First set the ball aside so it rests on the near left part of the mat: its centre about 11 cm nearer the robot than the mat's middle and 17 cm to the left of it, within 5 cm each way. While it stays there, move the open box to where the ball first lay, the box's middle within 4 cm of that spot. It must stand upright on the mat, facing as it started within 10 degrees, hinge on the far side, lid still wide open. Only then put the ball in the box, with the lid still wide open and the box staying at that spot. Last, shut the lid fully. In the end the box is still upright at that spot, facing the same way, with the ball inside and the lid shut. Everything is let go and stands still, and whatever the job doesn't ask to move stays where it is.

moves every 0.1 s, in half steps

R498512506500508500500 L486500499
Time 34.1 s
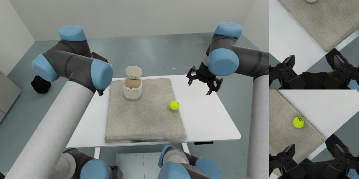C549 R574629357498600497574499433085 L447626356500600501576501435085

R493524510500516500500 L472500498
R484562525500542500500 L436500496
R473596538500564498500 L404500491
R462636556500590498500 L376500490
R453666567500608498500 L358500488
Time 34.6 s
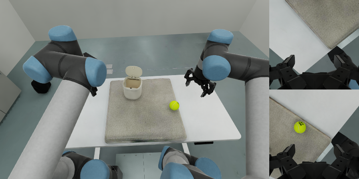C549 R571639362499600498555499417085 L437626355500600501576501435085

R449684575500620498500 L352500488
R445696576500628498500 L349502486
R447690573500624498500 L371502487
R449682569500618498500 L393502489
R458650553500596498500 L428502493
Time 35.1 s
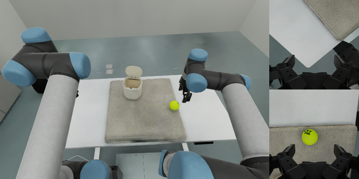C549 R564666374499600500495500400085 L416626354500600501576501435085

R467618540500574498500 L456502495
R478580525500548500500 L476502498
R485550513500528500500 L488502499
R492530503498516500500 L494500500
R494518500498508500500
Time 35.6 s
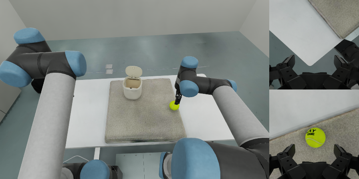C549 R561677378500600501470501405085 L412626353500600501576501435085

R496512498
R498508496
R498506496
R498504496
hold
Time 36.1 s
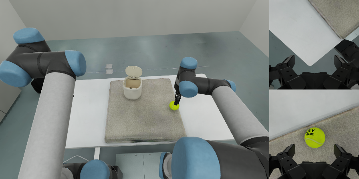C549 R561678378500600500468500405085 L412626353500600501576501435085

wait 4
R502508500
R502520500
R502548500
R502576500
R502592500
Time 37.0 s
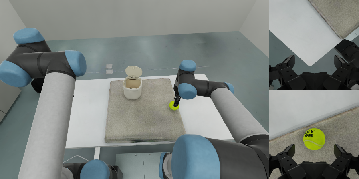C549 R560683377500600500469500405085 L412626353500600501576501435085

R502598500
R502586500
R502572500
R502548502
R502530502
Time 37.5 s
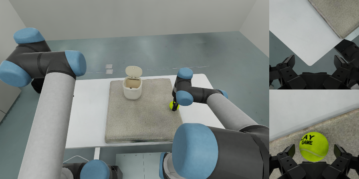C549 R560695377500600500469500405085 L412626353500600501576501435085

R502516502
R502508502
R502504502500500500460
R502500502500500500460
R502498500500500500460
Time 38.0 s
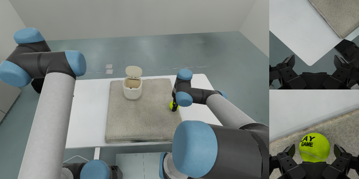C549 R561697377500600499469500405078 L412626353500600501576501435085

hold
R500482500500500500460
R500468500500500500460
R500454500500500500460
R500444502502500500460
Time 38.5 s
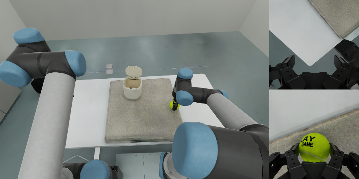C549 R561694377500600499469499405063 L412626353500600501576501435085

R500452502
R500464502
R500476502
R500484502
R500488502
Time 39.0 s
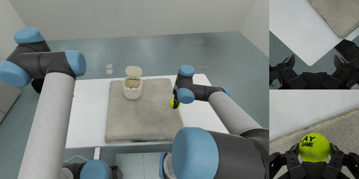C549 R561690377500600499469499405063 L412626353500600501576501435085

R498492502
R498494502
R498498500
hold
hold
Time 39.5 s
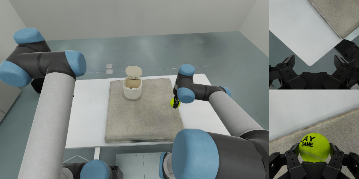C549 R561689377500600500469500405063 L412626353500600501576501435085

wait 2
R486502497500506500490
R474500494500510500490
R437498486498526500490
R401494479498540500490
R360490470498552500490
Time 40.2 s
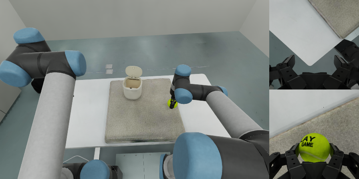C549 R554688376500600500460500408063 L412626353500600501576501435085

R330486464500560500490
R308486459500564500490
R297486456500568500490
R291486454500572500490
R289488454500576500490
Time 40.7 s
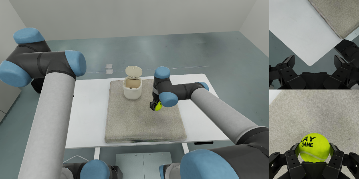C549 R529686371500600500435500424063 L412626353500600501576501435085

R287490453498582500490
R287492453498588500490
R287496453498602500490
R285500453498614500490
R289506456498612500490
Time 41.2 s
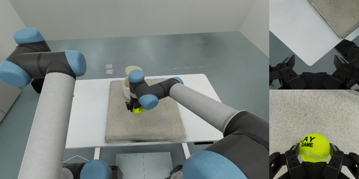C549 R494684364500600500406500467063 L412626353500600501576501435085

R293510456500604500490
R320524462500586500490
R350538468500570498490
R397554477500548498490
R437568486500530498490
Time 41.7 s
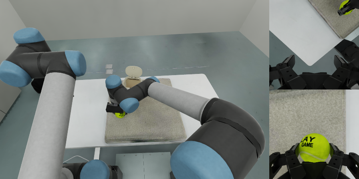C549 R469688358500600500400500510063 L412626353500600501576501435085

R466566494500516500490
R484558499500508500490
R494544500
R498530500
R500520500
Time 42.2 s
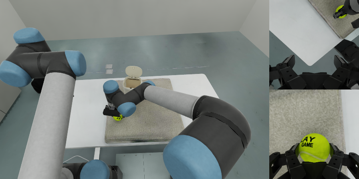C549 R466695358500600501401499515063 L412626353500600501576501435085

R500514500
R500510500498500498514
R500508498498500500513
R500504498498500500513
R500502500500500500513
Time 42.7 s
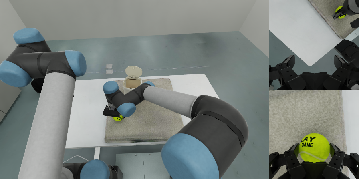C549 R466696358500600500401500515071 L412626353500600501576501435085

R502500500500500500510
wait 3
R500484500
R500470502
R500428502
R500390504
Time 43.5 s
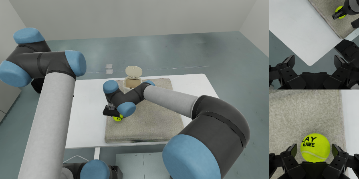C549 R466694358500600499401500515076 L412626353500600501576501435085

R502354522
R505330540
R514340585502500500466
R520356622502500500466
R527390660502500500466
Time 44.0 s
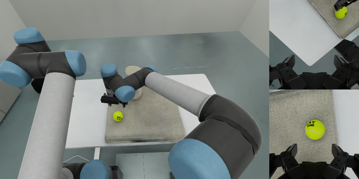C549 R467674364500600500401500515076 L412626353500600501576501435085

R531418687
R534442703500500500480
R536456713500500500494
R536464705
R533470695
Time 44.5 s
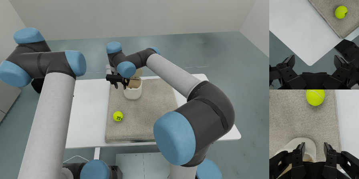C549 R472663396500600500401500515042 L412626353500600501576501435085

R527476656
R522482622
R515488579
R509494549
R504496526
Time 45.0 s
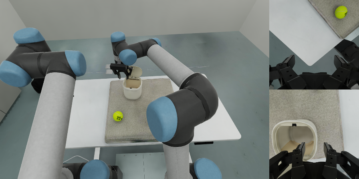C549 R475661413500600500401500515042 L412626353500600501576501435085

R501498514
R502498506
R500498504
hold
hold
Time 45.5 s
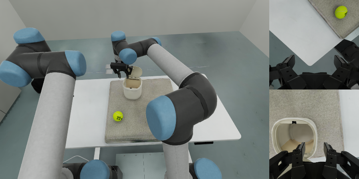C549 R475661414500600500401500515042 L412626353500600501576501435085

hold
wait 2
R500518502500502500500
R498534504500504500500
R498566506
R498594504
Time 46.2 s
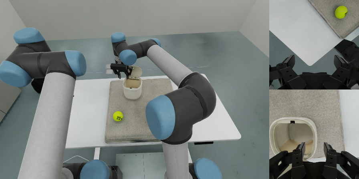C549 R475664414500600500401500516042 L412626353500600501576501435085

R498596502
R500590500
R500566500
R500544498
R500526498
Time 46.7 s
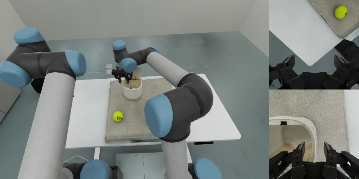C549 R474675415500600500401500516042 L412626353500600501576501435085

R500514498
R500508498500502500460
R500506498500502500460
R500504498500502500460
R500502500
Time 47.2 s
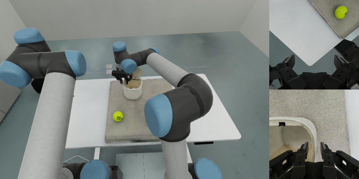C549 R474676415500600500401500517021 L412626353500600501576501435085

R500484500500500500472
R500466500500500500487
R500452500500500500488
R500438500500500500488
R500446500500500500488
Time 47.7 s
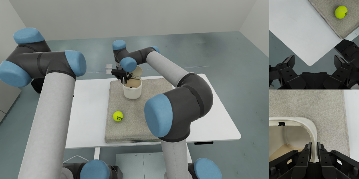C549 R474674414500600499402501517012 L412626353500600501576501435085

R500454500
R500466500
R500474502
R500478502
R500480502
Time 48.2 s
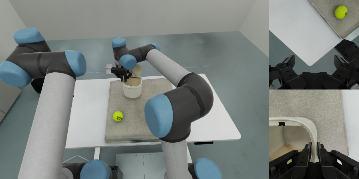C549 R474670414501600499402501518012 L412626353500600501576501435085

R500482502
R500486500
R500492500
hold
hold
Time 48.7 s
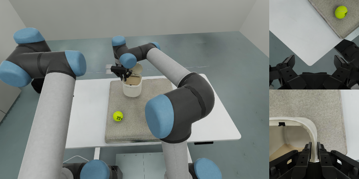C549 R474668415500600500402500517012 L412626353500600501576501435085

R500504500
R500504500
R500504500
R500504500
R500504500
R500504500
R500504500
R500504500
R513504493
R527504486
R566502466
R600498449
R635496429
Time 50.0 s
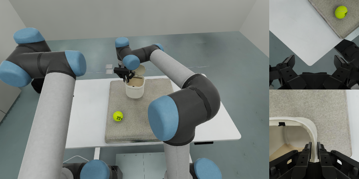C549 R481669411500600499402501517012 L412626353500600501576501435085

R660496415
R677496406502500498490
R685496400
R689496399
R691496399500500496490
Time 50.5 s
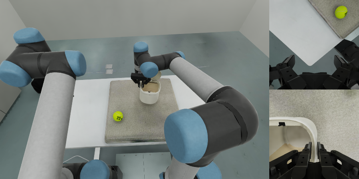C549 R507669398501600500402501517012 L412626353500600501576501435085

R691498399
R691498399
R671506407
R652514418
R606528441
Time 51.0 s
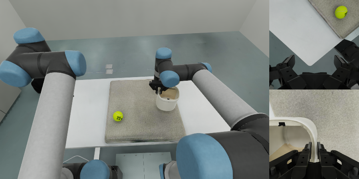C549 R534669384502600499402502517012 L412626353500600501576501435085

R569542461
R540544477
R519542487
R510530495
R504518498
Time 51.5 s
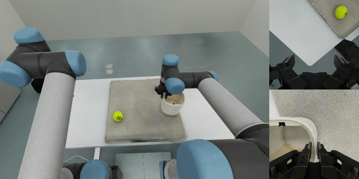C549 R541675380502600499402502517012 L412626353500600501576501435085

R502510500
R502506500
R502504500500500498530
R502502500500500498530
R502502500500500498530
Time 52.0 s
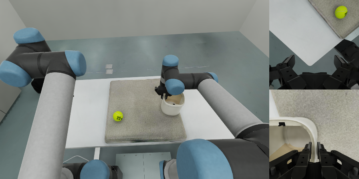C549 R541676380503600500402503517017 L412626353500600501576501435085

R500500500500500500530
R498500498500500500521
R498500498500500500506
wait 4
R500484500
R500470500
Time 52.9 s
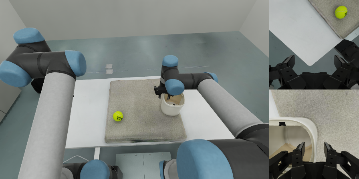C549 R541676380503600500402503517042 L412626353500600501576501435085

R494438500
R486408497
R453406487500500502500
R423414479
R378444464
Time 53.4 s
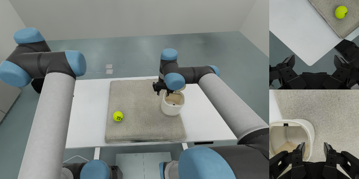C549 R536666379503600499402503517042 L412626353500600501576501435085

R341470453
R315498445502500502540
R300520440502500502540
R294538438500500504540
R292548438500500504540
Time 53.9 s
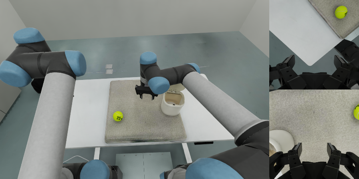C549 R513665372502600500402502517056 L412626353500600501576501435085

R290554438500500504529
R290556438500500502515
R300556440
R309552445
R347544455502500502500
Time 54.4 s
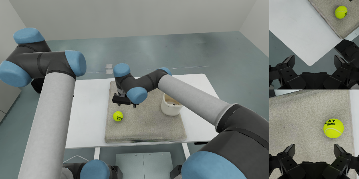C549 R482673362501600499402501517085 L412626353500600501576501435085

R380534466
R421522479
R451512489
R472506496
R486502499
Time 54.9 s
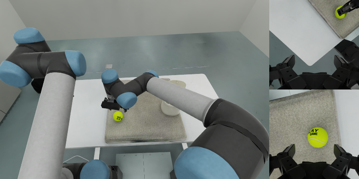C549 R468677358500600500402500517085 L412626353500600501576501435085

R492500501
R494500502
R496500502
hold
hold
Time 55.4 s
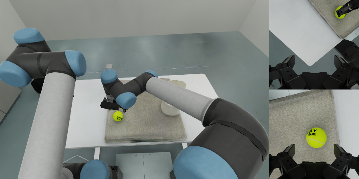C549 R467677358500600500402500517085 L412626353500600501576501435085

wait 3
R498512500
R496526502
R492556501
R490580499
R492584499
R496580498
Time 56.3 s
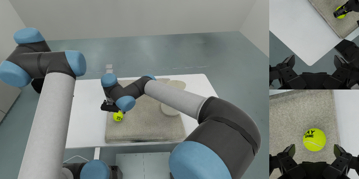C549 R465685359500600501402500517085 L412626353500600501576501435085

R500558498
R502538496
R502522496
R502512496
R502508496
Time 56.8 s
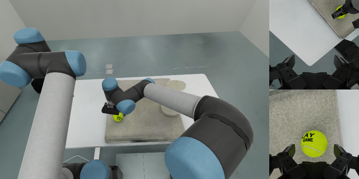C549 R465691358500600500402500517085 L412626353500600501576501435085

hold
R500500498498500500460
R500496500500500500460
R500496500500500500460
R500494502
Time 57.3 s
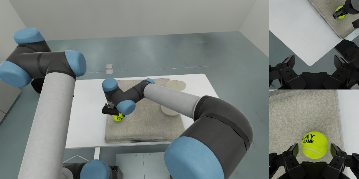C549 R465692358500600500402500517064 L412626353500600501576501435085

R500494502500500500460
R500494502500500500460
R500478502500500500460
R500462502500500500460
R500446502
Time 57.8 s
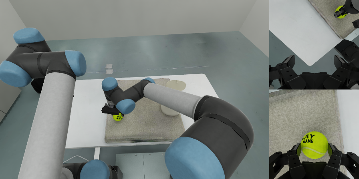C549 R465690358500600500402500517058 L412626353500600501576501435085

R500436502
R500446502
R500460502
R500476502
R500486502
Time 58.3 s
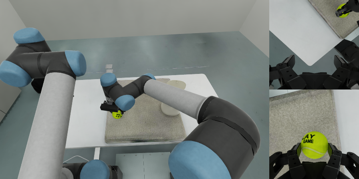C549 R465683358501600499402501517058 L412626353500600501576501435085

R500492502
R500494500
hold
hold
hold
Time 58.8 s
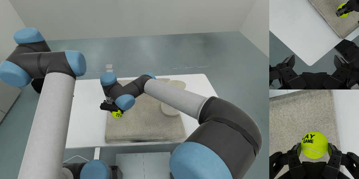C549 R465682358500600500402500517058 L412626353500600501576501435085

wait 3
R512498503
R526492506
R563474512
R597456519
R637438525
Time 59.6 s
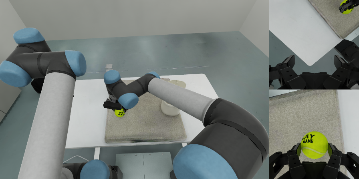C549 R470680359500600500402500517058 L412626353500600501576501435085

R664424531
R684416535
R694412535
R702412536
R704416536
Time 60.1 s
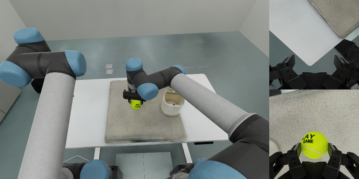C549 R498666366500600500402500517058 L412626353500600501576501435085

R710424536
R712434536
R716446537
R718456537
R708470536
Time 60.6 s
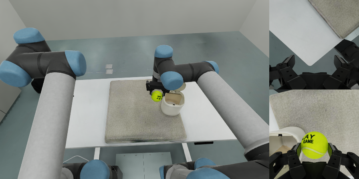C549 R530656372500600500402500517058 L412626353500600501576501435085

R698482534
R661490527
R625498519
R581500512
R548502505
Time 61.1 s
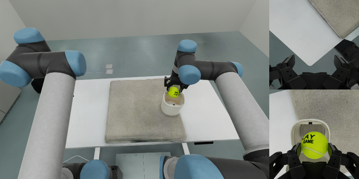C549 R552654376500600500402500517058 L412626353500600501576501435085

R526502502
R512502499
R506502498
R502502498
hold
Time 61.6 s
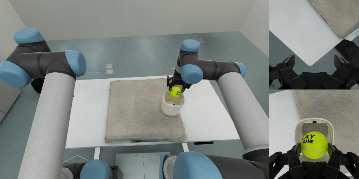C549 R555654377500600500402500517058 L412626353500600501576501435085

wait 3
R500516498
R500530498
R502560498
R502586500
R502608500
R502620502
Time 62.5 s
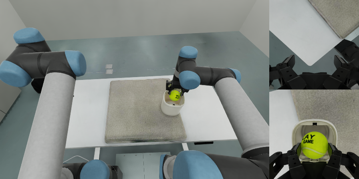C549 R556664376500600500402500517058 L412626353500600501576501435085

R502612502
R500598502
R500578502
R500562502
R500542502
